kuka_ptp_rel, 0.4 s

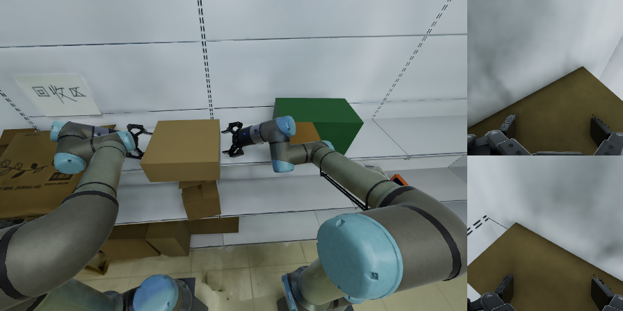R joints 96 -89 113 -154 -45 -79, 526 78 564, 38 75 -54, -84 3 -54, 88. L joints 109 -85 99 -113 -146 123, 537 393 565, 35 -76 -55, 83 -3 56, 87. Camera -90 67 1123, 69 -4 -72, -7 -100 -1

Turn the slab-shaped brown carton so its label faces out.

R: PTP_REL {A1 0.49, A2 0.35, A3 -0.17, A4 -0.55, A5 -0.32, A6 0.52}
L: PTP_REL {A1 -0.49, A2 -0.25, A3 0.53, A4 -0.99, A5 0.07, A6 -0.87}
L: GRIP(87.0)
